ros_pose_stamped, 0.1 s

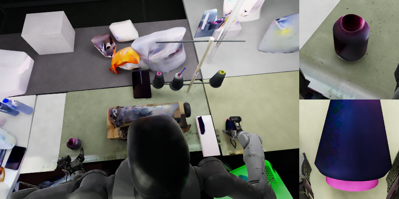R 261 -593 19, 44 -2 -90, -6 -100 -1, 107. L 206 508 121, 86 39 -31, 42 -91 3, 116. Camera 46 8 1277, 38 -3 -92, -10 -100 -1
right_pose: {position: {x: 0.2612, y: -0.5934, z: 0.0186}, orientation: {x: 0.973, y: -0.031, z: 0.228, w: 0.002}}
right_gripper: {position: 0.1073}
left_pose: {position: {x: 0.2058, y: 0.5081, z: 0.1211}, orientation: {x: -0.789, y: -0.184, z: -0.575, w: 0.115}}
left_gripper: {position: 0.1156}

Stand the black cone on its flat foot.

right_pose: {position: {x: 0.2713, y: -0.5947, z: 0.0237}, orientation: {x: 0.989, y: -0.026, z: 0.147, w: 0.003}}
right_gripper: {position: 0.1076}
left_pose: {position: {x: 0.2058, y: 0.5083, z: 0.1212}, orientation: {x: -0.789, y: -0.184, z: -0.574, w: 0.115}}
left_gripper: {position: 0.1164}
